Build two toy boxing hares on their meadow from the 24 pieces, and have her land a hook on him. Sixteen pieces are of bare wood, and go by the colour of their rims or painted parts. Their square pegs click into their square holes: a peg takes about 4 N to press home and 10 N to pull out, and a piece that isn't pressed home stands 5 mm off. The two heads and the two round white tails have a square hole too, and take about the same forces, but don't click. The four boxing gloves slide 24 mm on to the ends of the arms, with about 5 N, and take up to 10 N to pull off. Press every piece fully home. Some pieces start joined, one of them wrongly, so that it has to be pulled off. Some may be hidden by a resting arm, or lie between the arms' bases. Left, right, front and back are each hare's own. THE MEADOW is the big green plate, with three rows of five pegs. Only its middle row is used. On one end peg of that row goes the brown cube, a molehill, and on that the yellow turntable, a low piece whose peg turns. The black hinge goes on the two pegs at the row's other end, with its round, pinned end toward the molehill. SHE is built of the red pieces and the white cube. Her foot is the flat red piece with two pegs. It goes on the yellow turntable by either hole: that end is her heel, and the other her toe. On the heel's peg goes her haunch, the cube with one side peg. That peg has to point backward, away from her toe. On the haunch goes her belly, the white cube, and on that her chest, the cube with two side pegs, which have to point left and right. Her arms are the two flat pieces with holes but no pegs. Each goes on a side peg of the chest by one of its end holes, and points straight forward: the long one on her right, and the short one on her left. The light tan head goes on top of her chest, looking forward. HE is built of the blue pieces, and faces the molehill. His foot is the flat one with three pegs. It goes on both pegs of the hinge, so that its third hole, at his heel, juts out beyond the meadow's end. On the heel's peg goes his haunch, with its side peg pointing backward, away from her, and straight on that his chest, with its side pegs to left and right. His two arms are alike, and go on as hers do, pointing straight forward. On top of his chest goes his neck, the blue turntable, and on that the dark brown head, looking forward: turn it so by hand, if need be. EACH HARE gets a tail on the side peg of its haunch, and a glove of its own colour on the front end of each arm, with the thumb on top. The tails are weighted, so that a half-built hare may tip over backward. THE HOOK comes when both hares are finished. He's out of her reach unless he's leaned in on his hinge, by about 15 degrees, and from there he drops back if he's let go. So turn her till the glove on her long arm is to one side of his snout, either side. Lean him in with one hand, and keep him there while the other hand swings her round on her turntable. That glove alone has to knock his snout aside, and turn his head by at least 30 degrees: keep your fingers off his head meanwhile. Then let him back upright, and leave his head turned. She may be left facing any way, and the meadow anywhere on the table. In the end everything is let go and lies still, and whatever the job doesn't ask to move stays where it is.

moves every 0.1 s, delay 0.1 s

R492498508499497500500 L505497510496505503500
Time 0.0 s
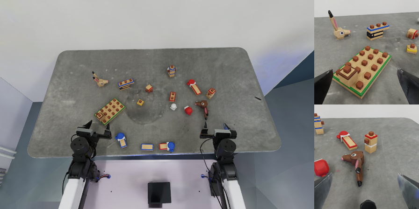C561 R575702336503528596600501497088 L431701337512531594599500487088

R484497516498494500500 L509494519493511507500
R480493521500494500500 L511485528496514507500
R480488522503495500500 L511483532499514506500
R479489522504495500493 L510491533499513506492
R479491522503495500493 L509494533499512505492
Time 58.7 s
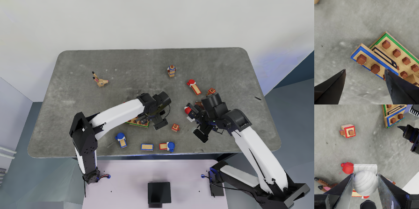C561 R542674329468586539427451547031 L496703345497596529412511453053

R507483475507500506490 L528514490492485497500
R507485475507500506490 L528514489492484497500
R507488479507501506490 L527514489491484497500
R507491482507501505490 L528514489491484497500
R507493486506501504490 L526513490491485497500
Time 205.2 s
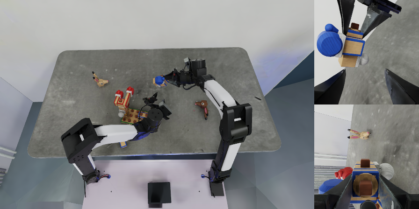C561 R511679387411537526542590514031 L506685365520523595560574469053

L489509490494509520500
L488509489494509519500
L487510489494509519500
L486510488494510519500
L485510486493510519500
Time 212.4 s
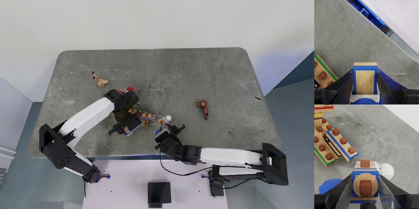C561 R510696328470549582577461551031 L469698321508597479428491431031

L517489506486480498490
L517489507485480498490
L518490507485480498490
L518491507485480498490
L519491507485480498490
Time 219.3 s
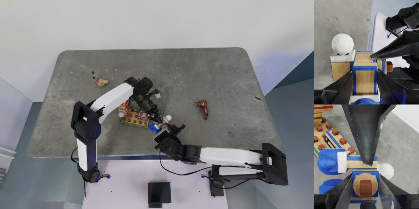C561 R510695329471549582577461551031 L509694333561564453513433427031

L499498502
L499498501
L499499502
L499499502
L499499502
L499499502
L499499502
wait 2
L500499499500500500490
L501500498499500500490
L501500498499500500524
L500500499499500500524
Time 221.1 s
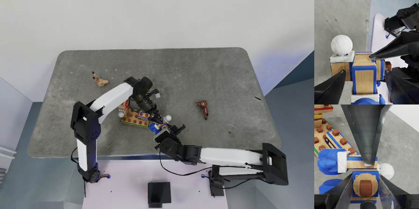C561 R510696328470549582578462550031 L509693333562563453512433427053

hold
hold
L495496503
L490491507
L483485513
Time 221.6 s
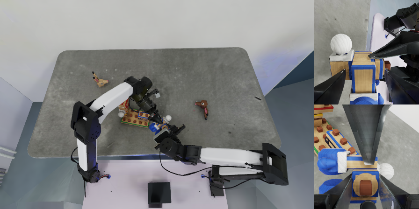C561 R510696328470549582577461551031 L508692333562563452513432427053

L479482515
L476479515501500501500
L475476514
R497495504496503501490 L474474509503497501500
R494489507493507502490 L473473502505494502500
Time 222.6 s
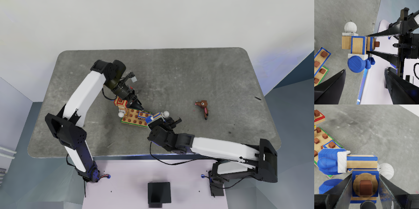C561 R505687334481561577587474542031 L485669340566570472528442423053

R498497509485516503490 L472501500509488503500
R497500509485516504490 L472506501510488502500
R497502509485516504490 L473510502510488502500
R496502510485516504490 L473510503510488502500
R496502510485515504490 L473511502510488502500
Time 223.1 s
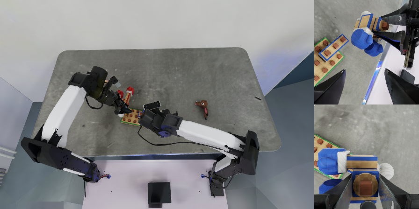C561 R502684340493576564597489524031 L472671338566574494545453424053

R497503509485515503490 L473511502510488502500
R496503508484516503490 L474510503510488502500
R496503508484516503490 L473510503510488502500
R497503508484515503490 L474509502510489502500
R497502508484515502490 L476508502510490502500
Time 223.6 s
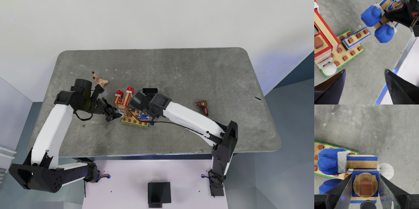C561 R497684346500589545600500501031 L459677337563576516561465429053

R498506506485515502490 L480506503509491502500
R500511503485514501490 L482504503507492502500
R503515499490509500490 L483503503507493502500
R504516497494505499490 L485503502506494502500
R503513497497502499490 L488502502506495502500
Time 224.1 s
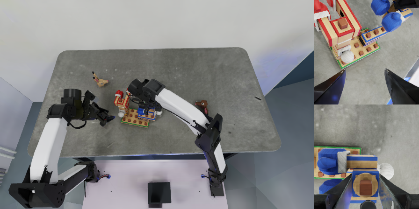C561 R496687350502596528598503481031 L450680337558575531571473435053

R502510498 L490502502505496502500
R502509499 L491501502505497501500
R502508498498501499490 L492501502505497501500
R502508498 L493500502505498501500
R503509498 L492500502504497501500
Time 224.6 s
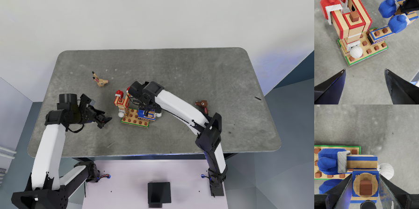C561 R495691350502596527598503480031 L446682336555575537575476438053

R503507498 L494500501504498501500
R503504498 L497498502503499501500
R503502498 L499497502
R503502498 L499498502
R504502498 L499497503
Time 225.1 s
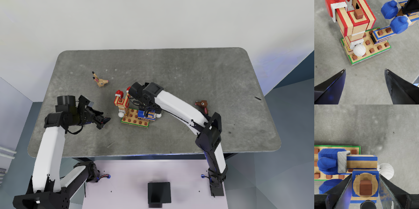C561 R495693350502596526598503480031 L444683336554574540576478440053

R503501497 L499497503
R502501498 L499498502
hold
hold
hold
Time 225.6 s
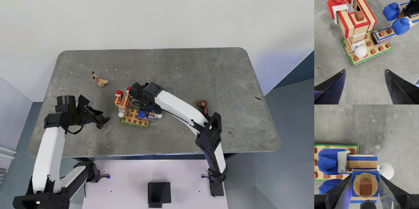C561 R496694349504597525598502479031 L444682337553574541577479439053

hold
R500503500
R500505500
R499505500
R499503501
R499503501
R499503501
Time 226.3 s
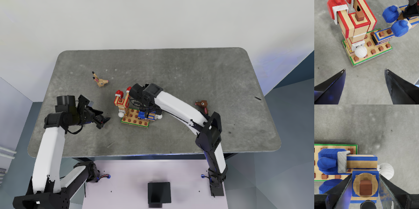C561 R496696349504597525598501479031 L444682337553574542577479439053

R499504500
R500505500
R500503500
hold
hold
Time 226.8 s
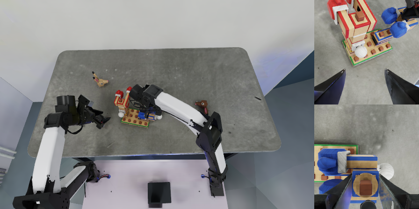C561 R496697349504597525598502479031 L444682337553574542577479439053

hold
R501508499499501500490
R501514498498501499490
R501516497
R502514497498501498490
R501514497497501498490
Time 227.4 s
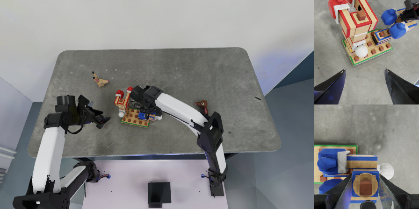C561 R496699349503596526598502479031 L444682337553574542577479439053

R501513497497501498490
R501513497497500498490
R499505499498501499490
R498496501500501501490
R499498501
hold
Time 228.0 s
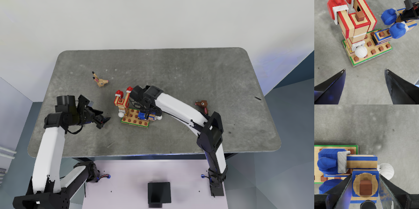C561 R496698349503596526598502478031 L444682337553574542577479439053

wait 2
R500499500500500500514 L492501508502503500500
R500499500500500500510 L485503516504506499500
R500500500500500499507 L481503518505508498500
L481502518506509497500
R501493497 L481500516507509497500
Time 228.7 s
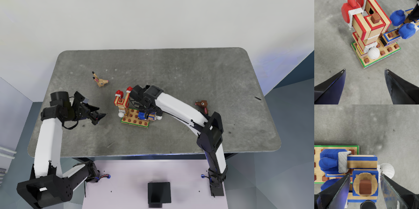C561 R496698349503596526598503478040 L437683343555572542574482435053

R500485495 L481500515507510497500
R500475492 L481498516507510496500
R500471490 L482498516507510496500
R506469492501500500500 L483498517508510496500
R512470494501500500500 L484499518508510496500
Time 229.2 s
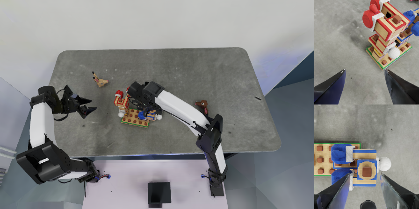C561 R495687347502596527597504478040 L425683352563565543564488424053

R520479500503501502500 L486501520506509496500
R527489505505501504500 L488502521505507496500
R532499508506501505500 L489504525503506496500
R533503509507501506500 L489506529503504496500
R533504509508500507500 L489507531502504496500
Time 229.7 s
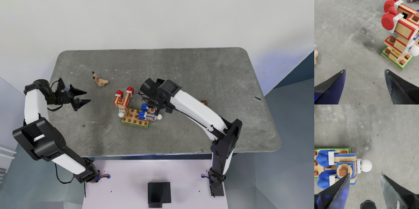C561 R508681347498595531596510475040 L417684365569560542555495416053

R519502507506499505500 L494505520501503496500
R519502507506499505500 L496508520500502496500
R526504506506500506500 L494511525500502496500
R534502507507501507500 L492514531501503497500
R520500506506499505500 L496510520500502497500
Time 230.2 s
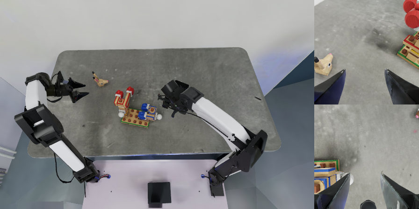C561 R521684349492592539595519474040 L412687377571557541552497414053

R520501507506499505494 L498512520500502497500
R526503507507499506494 L497516525500502496500
R533502508508500507500 L496523529499502496500
R519499507506499505500 L498516519499501497500
R519500507506498505500 L500517518499501497500
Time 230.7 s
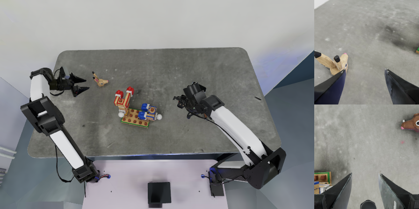C561 R537685352485587548591531472035 L407695391573556541549500413053

R526503507507499506500 L499521522500502496500
R534503508508500506500 L499530525499502496500
R520500507507498505500 L501522516498502496500
R515502508507497504500 L502518513499501497500
R517505509507498504500 L503519513499501497500
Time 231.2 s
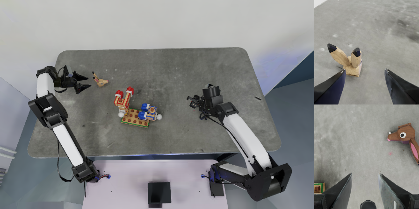C561 R550688355480581555587540473035 L405704401574554540547502412053

R524512511507499504500 L503523513498502496500
R524516512508499505500 L504522511498502496500
R524518513509498505500 L504520508498501496500
R514508511508497503500 L505514504498501497500
R514510509507497503500 L505513503498501497500
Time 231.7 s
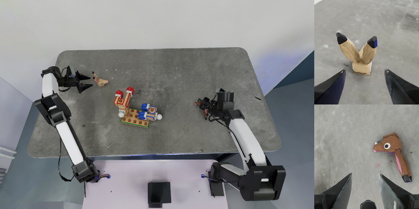C561 R563697358476576561583548473035 L404712407575553540545503411053

R517516508507498504500 L505513503498501497500
R520521506507499503500 L505514503498501496500
R511510506507498502500 L505511501498500496500
R508505505507497501500 L505510501498500497500
R508506504506498501500 L504511502498501497500
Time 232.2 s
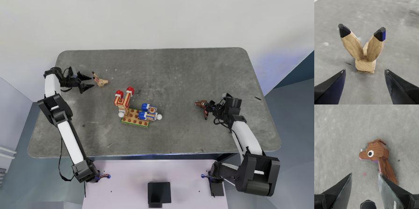C561 R571705360473570565581554476035 L404716409575553540545504411053

R509508501505498501500 L505510501497501497500
R507505501505498501500 L506509497496500496500
R506503501505498501500 L505506496497500497500
R504503501505498500500 L505504497497500497500
R503502501505498500500 L504502498498500497500
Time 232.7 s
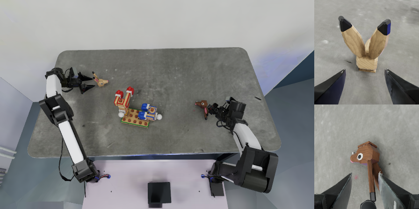C561 R576710360471567568579557477035 L404718410576553539544503410053

R503501501504498500500 L504501498498500497500
R503501501504498500500 L503501498
R503502500504498500500 L503502498
R501500500504498500500 L502503499
R499498501503498500500 L501502499
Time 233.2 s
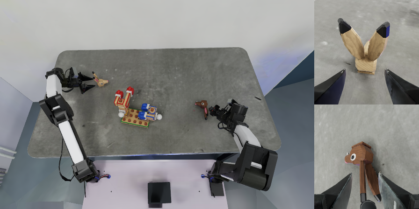C561 R578712359471565570578558478035 L405718410577551539544502410053

R498497502503497500500
R498497502502498499500
R498496502502498499500
R499496502503498499500
R499497501
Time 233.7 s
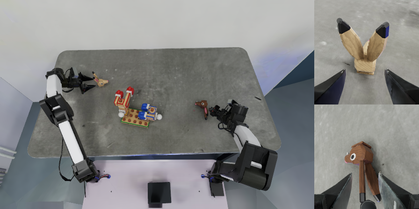C561 R578712359470565570578559479035 L405718410577551539544501410053

R499498501
hold
hold
hold
R495508503 L507505503
R492513506 L513509506
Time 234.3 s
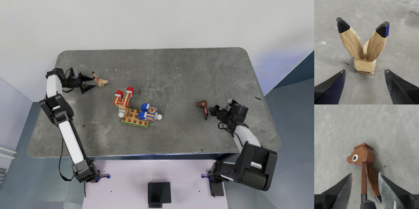C561 R577712360470563571579559482035 L406719410577551538544500410053

R492514507 L515507509
R497507506 L509499508
R497506505 L505497507
R496507504 L505499506
R496508503 L506500506
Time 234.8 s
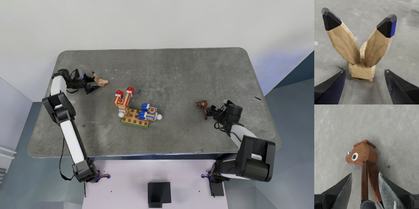C561 R574717362469563571579559483035 L411723411578551538544499410053

R497506504 L506500506
R498505503 L504498505
R498505503 L504499505
R498506503 L504499505
R499505502 L503498505
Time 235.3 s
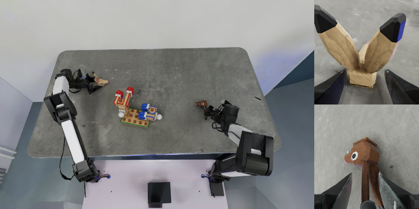C561 R572719363469563571579559482035 L414724413578550538544499410053

R500503501499502500487 L501497504501500502493
R500502500499501500487 L500497503501500502493
R500501500499501500471 L499497502501500502460
R501501500499501500477 L499498502501500502460
R501501500499501500491 L499498502501500502464
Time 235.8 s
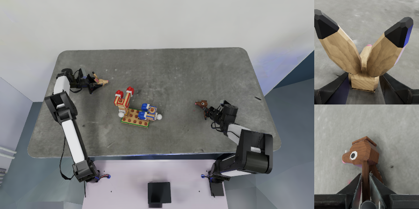C561 R572720363470563571579558482009 L414724413578550538544499410037

R501500500500501500492 L499498502501500502464
R501500500500501500492 L499498501501500502464
L499498501
L499498501
hold
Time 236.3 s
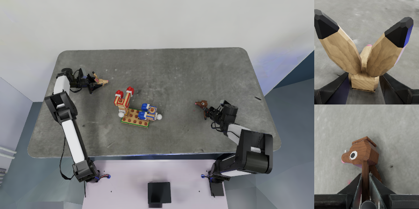C561 R572720363470563571579559481009 L414724414577551538544500410037

hold
hold
hold
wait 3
R500490500 L501489500
R500480500 L501479500
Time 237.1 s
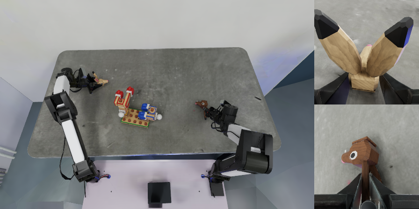C561 R572720363470564571579558481009 L414724414577552538544500410037

R497468502498500501492 L502466499500499500490
R496462502496500503492 L503458498499498500490
R493471501492502505492 L508460494498494500490
R491483500488503507492 L512466490498491501490
R490489500486504508492 L513468492499490502490
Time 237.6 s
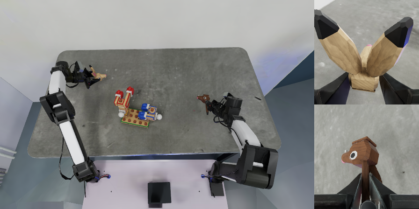C561 R571705365470566569577560477009 L416707412575552541548500412037

R490489500487504508492 L514471489500489501490
R490490500487504507492 L514475484499488500490
R490491499487504507492 L514475483500487500490
R494495499491503505492 L508484492500491500490
R493496498491503505492 L509483492501491500490
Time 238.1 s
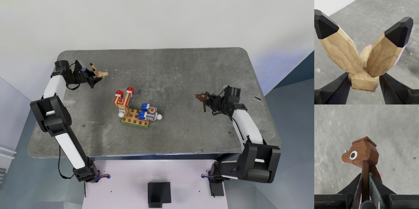C561 R567700366466575557569561461009 L424693404567553552562501421037

R491495499489504506492 L511483485499489500490
R490493500488504506492 L516474482500488500490
R494496499492503504492 L509481491502492500490
R494498498492503505492 L507483492501491500490
R492498500490504506492 L509481487499489500490
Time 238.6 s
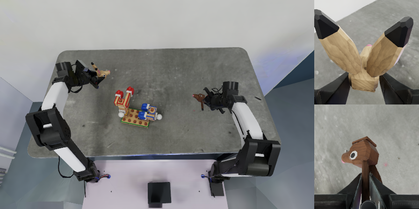C561 R564698366464580548562559449009 L430684397559553561572500430037

R489497501488504507492 L514470484501488500490
R492498499491502505492 L507479492501491500490
R492499498491503505492 L506483492500490500490
R490499499490503506492 L510481487499488500490
R489500500488504508492 L515470484501487500490
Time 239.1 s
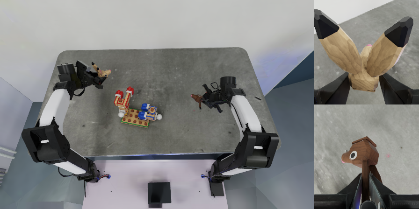C561 R561698367461584538555555437009 L435674390550554568581500441037

R492500499491503506492 L508480491501490500490
R492500499491503505492 L506485490499490500490
R490499500490503506492 L509482486499488500490
R488500499488504508492 L514472482501486500490
R492500498491503506492 L506481490501489500490
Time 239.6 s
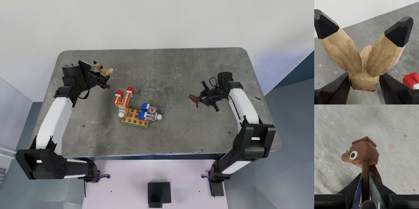C561 R557698368456585528547549426009 L443663382539553575589501454036

R490499498488504507492 L505487489499488499490
R487499500484505509492 L508484484499486499490
R483501499481506511492 L513484479501485499490
R483501497480506511492 L511492479500483499490
R483500497480507511492 L509505481499483499490
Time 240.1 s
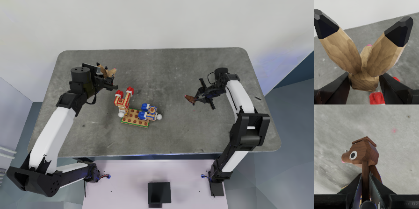C561 R553699369448584514537537414009 L450656373526553581595500469036

R483499497480507511492 L508511482500483499490
R483499498479507511492 L507514484501484499490
R483499498479507511492 L506514486502485499490
R485503497480506510492 L504512488504486499490
R486506497482506509492 L503510488505487499490
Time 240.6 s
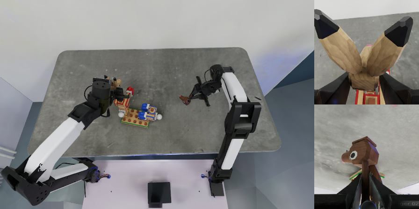C561 R546700371437578497523516404009 L456664363510556582599500488036

R491508497487504506492 L501507491506489499490
R494509497492503504492 L500507493506491499490
R496509497495502503492 L498507497505493499490
R497511497497501502492 L497506500504495499490
R497510496497500502492 L497504502503496499490
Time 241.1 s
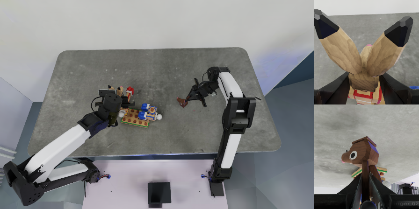C561 R544705371433573492518506402009 L458671358501553585600500498036

R498508497497500502492 L497502502503497499490
R498508497497500502492 L497502502503497499490
R498507497497501502492 L497502502503497499490
R498504497497501502492 L497501502503497499490
R498501497497501502492 L498501502503497499490
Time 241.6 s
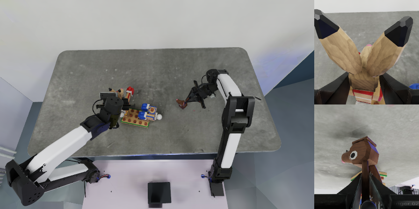C561 R543709371433573491518505402009 L458675358501553585600500499036

R498499496497500502492 L497499503503497499490
R498499496497500502492 L497497503503498499490
R498499496497500502492 L497495503503498500490
R498499496496501502492 L497495502503498500490
R498500497497501501492 L497495502503498500490
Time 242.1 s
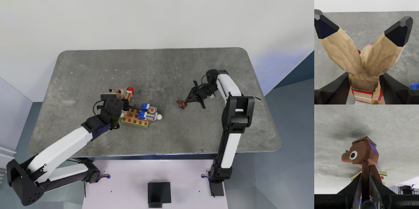C561 R543709370432573491518505402009 L458676358501552585600499500036

L497495502502498500490
L498497502
L499498501
L499498501
L500498501
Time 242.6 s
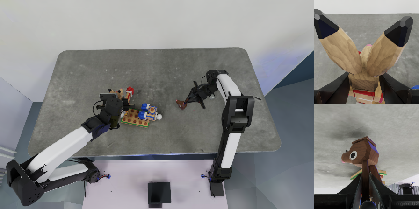C561 R543709370431572490518503402009 L457676358499551586600499501036

hold
hold
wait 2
R500504500
R500507500
R500509500
